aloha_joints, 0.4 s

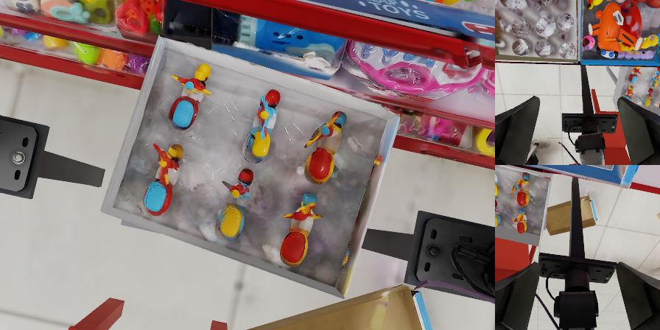R joints 13 73 66 -75 1 1, 185 -270 393, 13 1 -99, 21 -98 1, 87. L joints 12 86 109 -87 5 9, 276 360 538, 45 1 -89, 3 -100 1, 87. Camera -5 5 948, 7 -2 -100, 22 -98 4
[0.204, 1.507, 1.907, -1.516, 0.084, 0.160, 1.00, 0.221, 1.268, 1.149, -1.317, 0.014, 0.012, 1.00]

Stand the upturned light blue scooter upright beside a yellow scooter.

[0.204, 1.507, 1.907, -1.516, 0.084, 0.160, 1.00, 0.224, 1.258, 1.150, -1.329, 0.008, 0.010, 1.00]
